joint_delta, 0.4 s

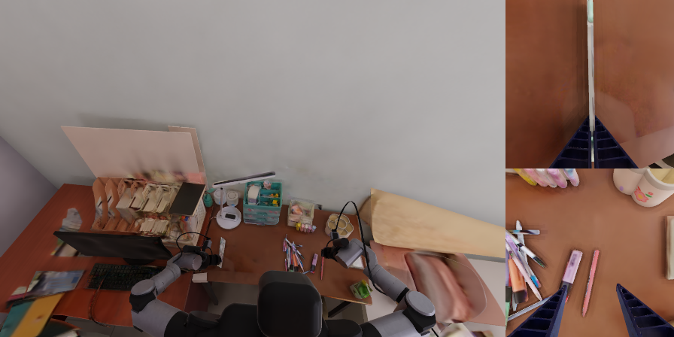R joints -42 -80 44 -107 -67 60 -47, 423 -338 132, 40 3 -92, 0 -100 -4, 59. L joints -31 71 -53 -89 96 30 77, 394 269 14, 37 -42 -83, 0 -89 45, 5. Camera -53 59 1300, 68 3 -73, 6 -100 1

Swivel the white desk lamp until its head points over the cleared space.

R500500500500500500500501 L502503504497504501502519
